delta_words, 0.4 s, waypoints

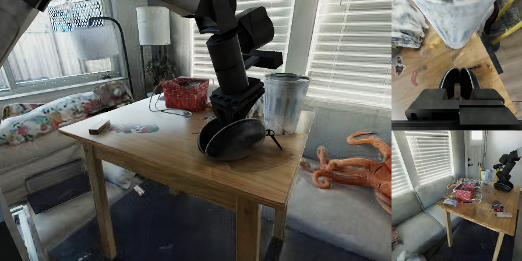R 74 204 457, 32 92 22, 57 0 -82, 12. Camera 244, 0 40 92, 100 1 0

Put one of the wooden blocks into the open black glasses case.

R right 1 down 1 away 2 tipaway 0 close 12
